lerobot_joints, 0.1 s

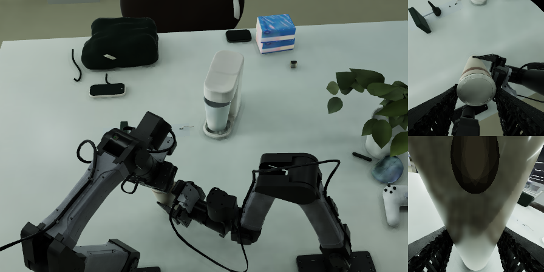R joints 72 118 37 76 19 -14, 202 152 93, 61 79 -9, 77 -57 29, 64. L joints -36 56 67 -78 -1 -10, 162 168 213, 33 -21 -92, -45 -89 4, 64. Camera -509 113 1123, 66 -6 -75, -8 -100 0
{"right_j1.pos": 72.2, "right_j2.pos": 118.1, "right_j3.pos": 37.0, "right_j4.pos": 75.8, "right_j5.pos": 19.1, "right_j6.pos": -14.2, "right_grip.pos": 68, "left_j1.pos": -36.1, "left_j2.pos": 56.1, "left_j3.pos": 67.0, "left_j4.pos": -77.8, "left_j5.pos": -1.4, "left_j6.pos": -10.4, "left_grip.pos": 68}

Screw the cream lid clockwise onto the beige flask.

{"right_j1.pos": 72.3, "right_j2.pos": 118.1, "right_j3.pos": 37.0, "right_j4.pos": 75.7, "right_j5.pos": 18.8, "right_j6.pos": -14.7, "right_grip.pos": 24, "left_j1.pos": -35.7, "left_j2.pos": 60.3, "left_j3.pos": 68.9, "left_j4.pos": -80.0, "left_j5.pos": -0.8, "left_j6.pos": -10.8, "left_grip.pos": 61}
